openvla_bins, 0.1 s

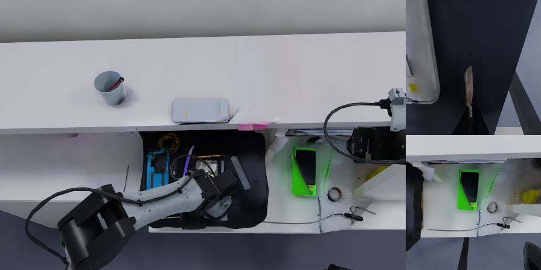R 362 22 599, 1 2 100, 100 2 -1, 98. L -39 238 833, -17 47 87, 5 88 -47, 2. Camera 1014, -2 -46 -89

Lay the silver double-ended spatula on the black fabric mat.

128 128 128 128 128 128 255 128 128 128 128 128 129 42
